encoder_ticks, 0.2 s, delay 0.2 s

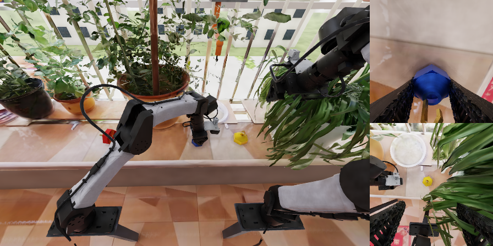R joints -13 78 99 -85 -7 -13, 273 -350 308, 45 2 -89, 3 -100 -1, 93. L joints -50 148 135 -70 5 32, 326 -101 22, 1 -13 -99, -99 -13 1, 56. Camera -89 -15 568, 70 -2 -72, -2 -100 1
1900,2930,3169,1077,1971,1900,93,1477,3735,3579,1256,2101,2410,56

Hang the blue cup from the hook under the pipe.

1905,2813,3001,1290,1785,2153,92,1477,3706,3622,1179,2078,2398,14
